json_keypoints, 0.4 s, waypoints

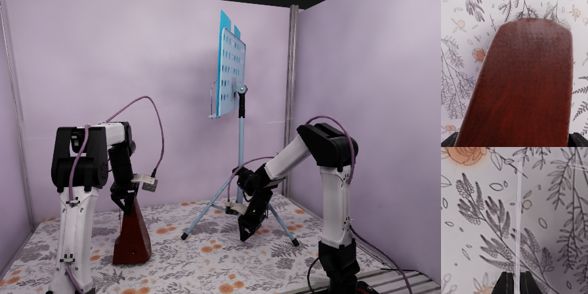R 318 -175 41, 24 25 -94, 70 -72 -1, 2. L 386 188 174, 6 -12 -99, -98 19 -8, 52. Camera -486 170 531, 93 -30 -20, -31 -95 0
{"right": {"points": [289.2, -204.9, 153.5, 310.3, -166.9, 41.1, 325.9, -183.0, 40.8]}, "left": {"points": [378.7, 203.1, 293.2, 350.4, 195.0, 171.3, 421.4, 181.6, 177.3]}}

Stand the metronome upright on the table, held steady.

{"right": {"points": [196.0, -222.6, 156.4, 218.5, -185.2, 44.2, 232.4, -199.6, 44.0]}, "left": {"points": [363.1, 230.7, 311.7, 355.2, 215.2, 189.0, 411.8, 237.3, 198.0]}}
